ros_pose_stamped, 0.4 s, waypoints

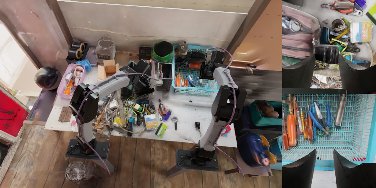R 490 -347 169, 59 -1 -81, -1 -100 0, 34. L 322 22 192, 18 -47 -86, -96 -27 -5, 47. Camera -179 7 1031, 50 3 -86, 9 -100 2
right_pose: {position: {x: 0.4903, y: -0.3466, z: 0.1695}, orientation: {x: 0.951, y: -0.007, z: 0.309, w: 0.000}}
right_gripper: {position: 0.0344}
left_pose: {position: {x: 0.3215, y: 0.0216, z: 0.1920}, orientation: {x: 0.764, y: -0.589, z: 0.223, w: 0.137}}
left_gripper: {position: 0.0470}

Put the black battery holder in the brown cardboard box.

right_pose: {position: {x: 0.4874, y: -0.3475, z: 0.1699}, orientation: {x: 0.952, y: -0.008, z: 0.306, w: -0.002}}
right_gripper: {position: 0.0351}
left_pose: {position: {x: 0.3961, y: 0.1284, z: 0.2249}, orientation: {x: 0.738, y: -0.614, z: 0.252, w: 0.119}}
left_gripper: {position: 0.0028}
